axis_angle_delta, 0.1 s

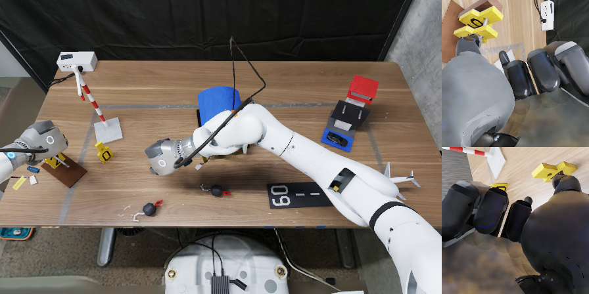R 459 190 114, 76 20 -62, 25 -97 -1, 41, tips -84 -138 224, -81 -189 225, -38 -138 130, -17 -140 127, 0 -150 119. L 467 523 168, 43 65 -63, 83 -56 0, 36, tips -58 148 220, -57 193 220, -22 148 125, -2 150 121, 15 159 110. Camera 22 35 869, 53 -1 -85, -2 -100 0

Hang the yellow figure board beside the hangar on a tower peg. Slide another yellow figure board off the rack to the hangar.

right position: 0.5 0.1 -0.3; rotation: -0.11 0.41 0.90 0.1; gripper: 4.0; thumb: 0.0 0.0 0.0; index: 0.0 0.0 0.0; little: 0.0 0.0 0.0
left position: 0.3 0.3 -0.3; rotation: 0.30 0.45 0.84 0.1; gripper: 3.8; thumb: 0.0 0.0 0.0; index: 0.0 0.0 0.0; middle: 0.0 0.0 0.0
